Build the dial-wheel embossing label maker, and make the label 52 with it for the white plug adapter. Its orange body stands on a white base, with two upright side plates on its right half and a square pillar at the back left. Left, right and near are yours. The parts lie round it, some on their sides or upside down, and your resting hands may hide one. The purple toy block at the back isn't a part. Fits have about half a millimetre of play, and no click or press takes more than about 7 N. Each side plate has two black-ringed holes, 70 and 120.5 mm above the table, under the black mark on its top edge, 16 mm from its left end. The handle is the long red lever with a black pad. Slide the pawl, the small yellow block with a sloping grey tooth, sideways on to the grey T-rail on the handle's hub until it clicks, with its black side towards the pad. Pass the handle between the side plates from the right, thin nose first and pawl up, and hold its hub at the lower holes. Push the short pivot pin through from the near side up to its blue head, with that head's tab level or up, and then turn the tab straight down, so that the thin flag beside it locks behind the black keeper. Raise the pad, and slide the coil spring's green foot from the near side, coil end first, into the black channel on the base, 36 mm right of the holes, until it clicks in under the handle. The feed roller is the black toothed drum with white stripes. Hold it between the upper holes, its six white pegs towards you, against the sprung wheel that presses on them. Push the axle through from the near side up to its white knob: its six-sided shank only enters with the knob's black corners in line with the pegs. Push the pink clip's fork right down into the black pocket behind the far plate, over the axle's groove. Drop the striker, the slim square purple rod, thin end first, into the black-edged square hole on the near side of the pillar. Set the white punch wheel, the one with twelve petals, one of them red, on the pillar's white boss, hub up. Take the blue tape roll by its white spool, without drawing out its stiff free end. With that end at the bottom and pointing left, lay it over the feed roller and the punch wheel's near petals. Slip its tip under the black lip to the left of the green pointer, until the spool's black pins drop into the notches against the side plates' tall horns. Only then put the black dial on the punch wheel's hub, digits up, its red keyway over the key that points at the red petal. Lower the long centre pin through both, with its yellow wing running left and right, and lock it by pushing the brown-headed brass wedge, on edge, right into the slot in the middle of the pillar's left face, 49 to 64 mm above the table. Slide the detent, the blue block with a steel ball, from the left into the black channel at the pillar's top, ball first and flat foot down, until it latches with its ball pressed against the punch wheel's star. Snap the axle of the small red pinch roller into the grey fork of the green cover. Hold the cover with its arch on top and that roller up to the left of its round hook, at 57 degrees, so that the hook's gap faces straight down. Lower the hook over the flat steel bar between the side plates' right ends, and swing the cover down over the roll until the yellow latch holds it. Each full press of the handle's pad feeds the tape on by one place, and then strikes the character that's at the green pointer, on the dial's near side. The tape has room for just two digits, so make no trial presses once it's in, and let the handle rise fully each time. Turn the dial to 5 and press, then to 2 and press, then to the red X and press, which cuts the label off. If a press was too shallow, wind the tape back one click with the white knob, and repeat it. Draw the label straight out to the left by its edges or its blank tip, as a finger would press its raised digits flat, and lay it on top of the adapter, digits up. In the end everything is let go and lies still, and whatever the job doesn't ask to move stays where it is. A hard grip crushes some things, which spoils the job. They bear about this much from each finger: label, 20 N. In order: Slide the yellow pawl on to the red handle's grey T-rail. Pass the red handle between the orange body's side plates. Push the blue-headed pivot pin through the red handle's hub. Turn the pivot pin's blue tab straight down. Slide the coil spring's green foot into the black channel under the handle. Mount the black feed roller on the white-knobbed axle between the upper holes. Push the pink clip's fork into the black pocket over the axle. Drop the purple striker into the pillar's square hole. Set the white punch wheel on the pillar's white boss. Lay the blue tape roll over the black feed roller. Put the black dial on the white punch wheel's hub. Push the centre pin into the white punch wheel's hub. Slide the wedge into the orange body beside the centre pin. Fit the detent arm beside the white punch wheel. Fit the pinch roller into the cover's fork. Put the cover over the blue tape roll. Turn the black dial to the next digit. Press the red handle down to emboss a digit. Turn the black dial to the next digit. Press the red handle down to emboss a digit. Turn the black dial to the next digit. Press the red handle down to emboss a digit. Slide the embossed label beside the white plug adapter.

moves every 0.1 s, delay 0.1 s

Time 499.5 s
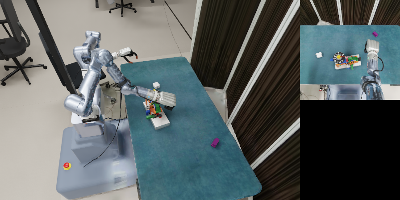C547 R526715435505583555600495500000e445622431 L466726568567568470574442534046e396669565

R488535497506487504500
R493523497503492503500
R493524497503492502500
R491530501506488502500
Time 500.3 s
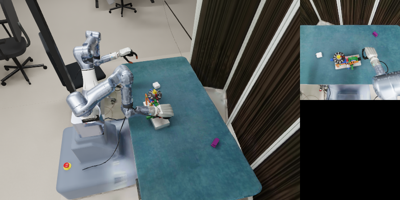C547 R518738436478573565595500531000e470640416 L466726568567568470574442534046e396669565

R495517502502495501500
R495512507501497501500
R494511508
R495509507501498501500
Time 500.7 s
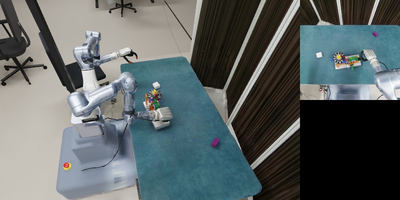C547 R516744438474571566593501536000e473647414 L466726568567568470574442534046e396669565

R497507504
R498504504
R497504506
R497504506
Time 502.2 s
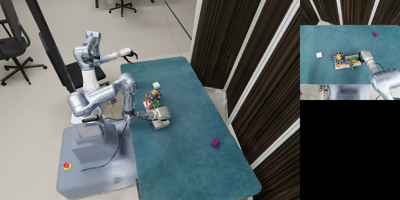C547 R514747441473570566593501537000e473651416 L467726565565570469576441528046e398668565

L517498469506514503500
L512499478504510502500
L512499478505510501506
L514500473507513502506
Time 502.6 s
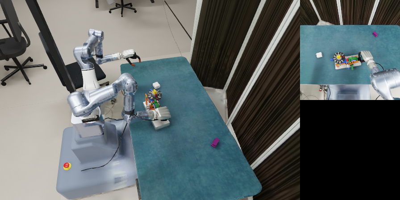C547 R514747441473570566593501537000e473651416 L473726555557574465581442511046e403666564

L513498476505512502500e509491499
L513499476505511502500e509489498
L515499471506513503500
L513498475504511502500
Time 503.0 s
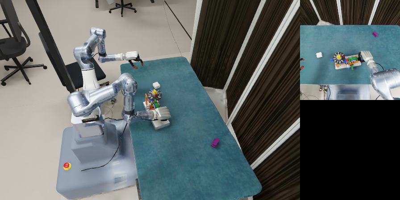C547 R514747441473570566593501537000e473651416 L479725543548579462583445491047e408662563

L513498477505511502505
L515499472507513503505
L512498476505511502500
L512500476505511502505
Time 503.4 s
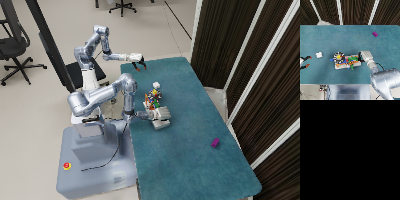C547 R514747441473570566593501537000e473651416 L484724533540583460582448474049e415657561

L515501472507514503505
L512499477505511502500
L511500478506511503505
L514501473508514505505
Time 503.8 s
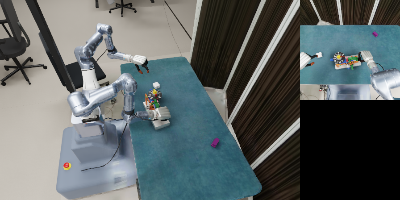C547 R514747441473570566593501537000e473651416 L489725525531587461579454459051e421653558

L511499480506511502500
L510501481506511503500
L512504475507514505500
L515502469509517505505
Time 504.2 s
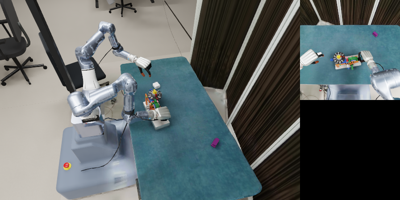C547 R514747442473570566593501537000e473651416 L493725515519591464573462442052e428647554

L513504471509516506505
L513504471509516506506
L513504471510516506505
L513505471510517506505
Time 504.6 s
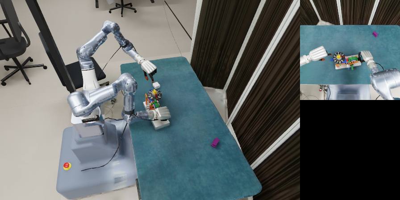C547 R514747442473570566593501537000e473651416 L499726503503596473560476424056e437643545

L513505472509517506500
L513505472509517506505
L512505471510517506505
L510511474508515505505
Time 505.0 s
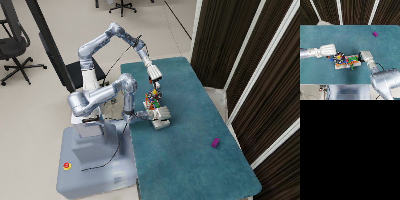C547 R514747442473570566593501537000e473651416 L504728492488598486542492410058e446643534

L507515479506512503500
L502513488504507502500
L500511494502503501500
L500513499
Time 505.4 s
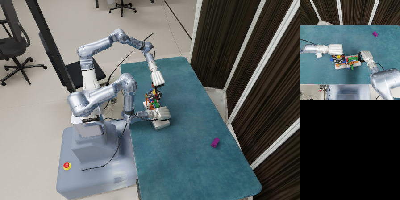C547 R514747442473570566593501537000e473651416 L507733485483598495530500404060e452650525

L499513500
L499509501
L500507500
L501507500
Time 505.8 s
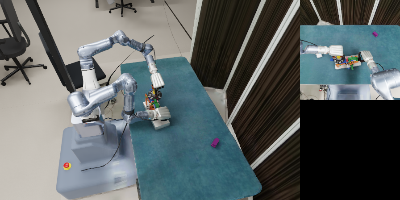C547 R514747442473570566593501537000e473651416 L507737485482598496529501404060e453652525

L501508500
L500508500
L500508500
L500505500
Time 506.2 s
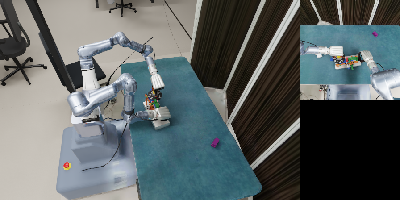C547 R514747442473570566593501537000e473651416 L507740485482598496529501404060e453655525

hold
hold
hold
hold
L500500500500500500474
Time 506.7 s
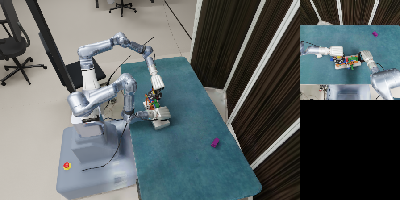C547 R514747442473570566593501537000e473651416 L507740485482598496529501404060e453656525

L500500500500501500474
L500500500500501500490
hold
hold
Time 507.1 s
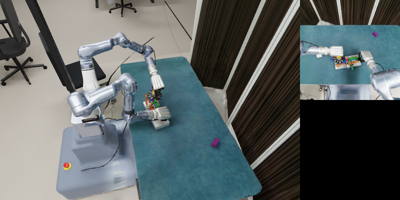C547 R514747442473570566593501537000e473651416 L507740485482598496529501404047e453655525

hold
L500500500500500500506
hold
L500500500500492500500
L500500500500484500500
L501500500500481501500
L501500500500481501500
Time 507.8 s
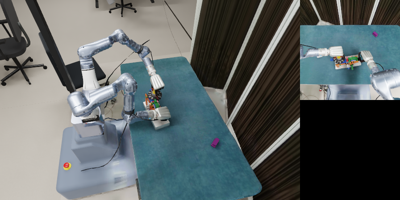C547 R514747442473570566593501537000e473651416 L507740485484598493542500409047e451649527

L500500500500480501500
L500500500499480501500
L500500500499480501500
L501500500499480501500
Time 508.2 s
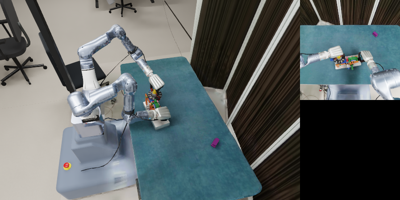C547 R514747442473570566593501537000e473651416 L507740485488599489567500425047e447641530

L500500499499479502500
L500500499498479502500
L500500500498480502500
L500499499498480501500
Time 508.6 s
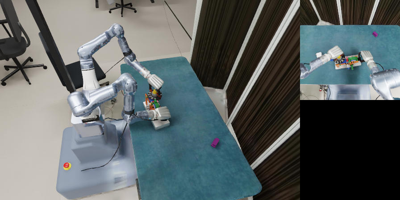C547 R514747442473570566593501537000e473651416 L507741485490599486583501444047e447639529

L501499499499480500500
L501499499499480500500
L501499499499481500500
L501499499499481500500
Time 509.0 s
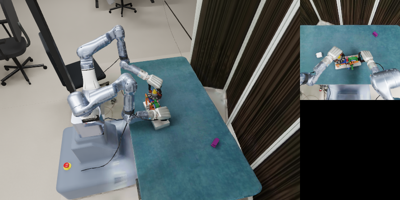C547 R514747442473570566593501537000e473651416 L507741485494598483595501469047e451638519

L501499499499481500500
L501499499500481500500
L501499499500481499500
L501499499500481499500
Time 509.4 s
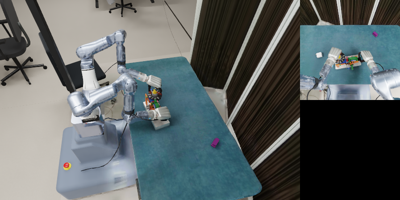C547 R514747442473570566593501537000e473651416 L507741485498598482600501496047e453638507

L501499499500481500500
L501499499499481500500
L501499499499481499500e501508481
L501499499500481499500
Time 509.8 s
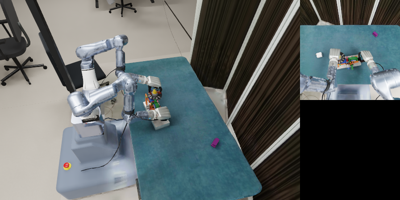C547 R514747442473570566593501537000e473651416 L508741485503598482597501523047e454640496

L501499499499489499525
L501499499499497500525
L501499500500500500511
hold
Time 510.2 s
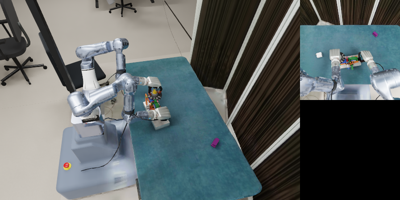C547 R514747442473570566593501537000e473651416 L508741485506598483594500535059e454642492

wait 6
R500503498499500499500
R500507497
R501509496498500499500
R501510495
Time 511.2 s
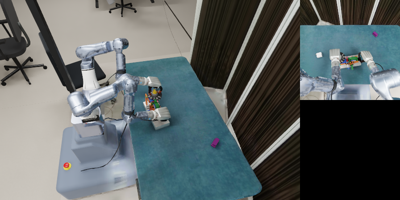C547 R514749441474572565593500537000e473652417 L508740485506598483594500535059e454642492

R501507496
R501507495498500500500
R502508494496500499500
R501510493496500499500
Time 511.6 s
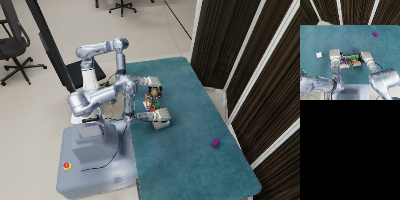C547 R515752440474574563593500538000e473655417 L508740485506598483594500535059e454642492

R501510494496500499500
R501510494496501499500
R501510494496501499500
R501511495496500499500
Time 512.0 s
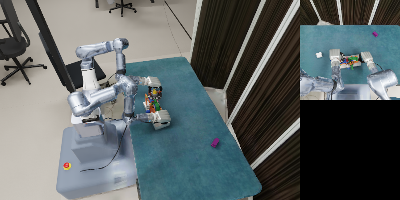C547 R515755438476577559593500537000e473658418 L508740485506598483594500535060e454642492

R500511495496500499500
R500511495496500499500
R500511495496500499500
R500512495496501499500
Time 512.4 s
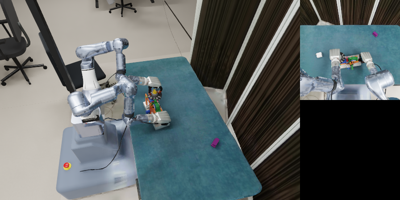C547 R516758437477580556593500538000e472661420 L508740485506598483594500535060e454642492

R500512495496501499500
R499512496496500500500
R499511497496500500500
R499511497496500499500
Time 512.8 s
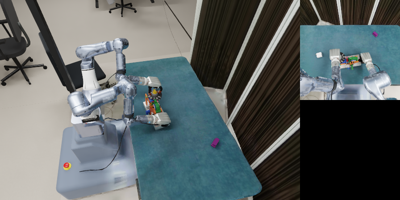C547 R516763436479584550593500538000e471664421 L508740485506598483594500535060e454642492

R499511498497500499500
R498509499498500500500
R498507499498501500500
R498506499
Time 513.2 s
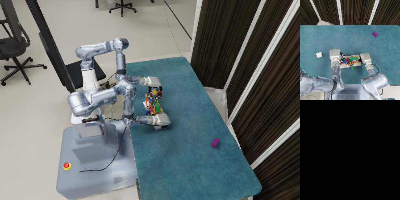C547 R516766435481586548593500537000e470667422 L508740485506598483594500535060e454642492

R497505499498500500500
R497505499
R497506499
R497506499498500500500
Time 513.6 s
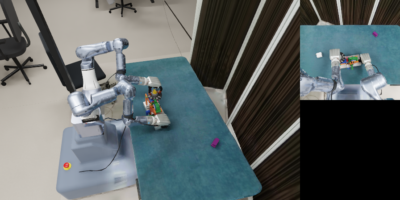C547 R516767435482587546593500537000e469668423 L508740485506598483594500535060e454642492

R497506499
R497506499
R497507499498500501500
R496507499
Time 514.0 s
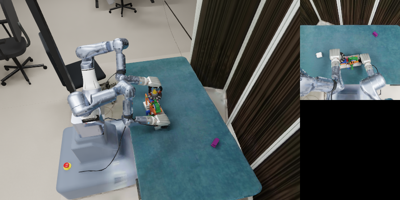C547 R516768435483588545593499537000e468669424 L508740485506598483594500535060e454642492

R495508498498500501500
R495507498
R500500500500500500500
hold
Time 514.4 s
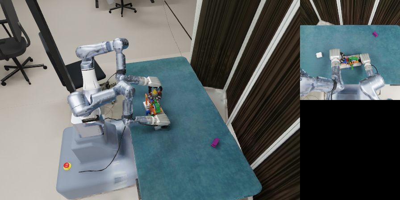C547 R517768436484588544593498537000e468669424 L508740485506598483594500535060e454642492

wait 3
R499493500503500503500
R499485500507500506500
R499481500507500505500
R500482499506500504500
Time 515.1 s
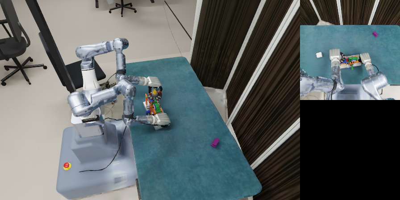C547 R516764437480584550593500537000e470666422 L508740485506598483594500535060e454642492

R499482501506500503500
R499481502506501502500
R499481503506501502500
R498481505507500503500
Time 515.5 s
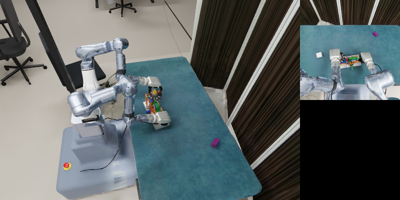C547 R515756438476577559593501537000e472659419 L508740485506598483594500535060e454642492

R498481507507500503500
R498482507506500502500
R498485506504500501500
R499488505
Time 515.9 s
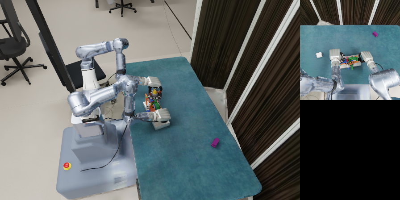C547 R514750441473572564593501537000e473654417 L508740485506598483594500535060e454642492

R499493502
R500497501
hold
hold
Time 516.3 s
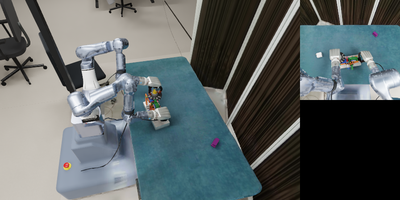C547 R514748441473571565593501537000e473652417 L508740485506598483594500535060e454642494

hold
L500500500500508500500
L500500500500516500500
L500501501500518500500
L500500500500518500500
L500500500500519500500
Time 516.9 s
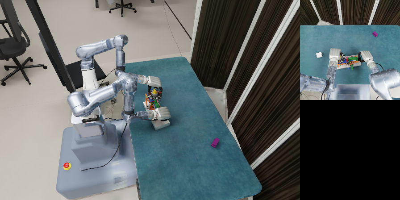C547 R514748442473571565593501537000e473651417 L508740485502598481599500512060e454640501

L500500500500519500500
L499501501501519501500
L499501500501519501500
L499501500500519500500
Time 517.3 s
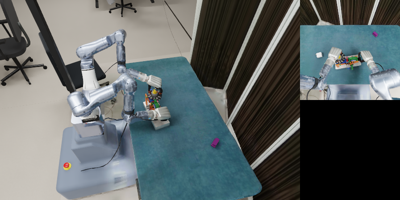C547 R514748442473571565593501537000e473651417 L508740484498598482599500488060e453638511

L499501501500519500500
L499501502501519500500
L499501502501519500500
L499502502501519500500
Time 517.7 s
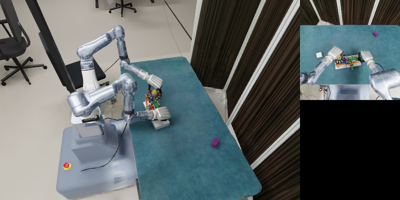C547 R514748442473571565593501537000e473651417 L508740484493598482592500462060e450638523

L499502502501519500500
L499502501501519500500
L499502503502520500500
L499502503503520500500e493511517
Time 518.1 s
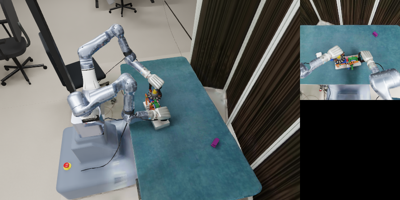C547 R514748442473571565593501537000e473651417 L507740484487598483577499436060e446641533

L500502504503520499500e499510506
L499503503502520498500
L498503501503521498500
L498502498502521499500
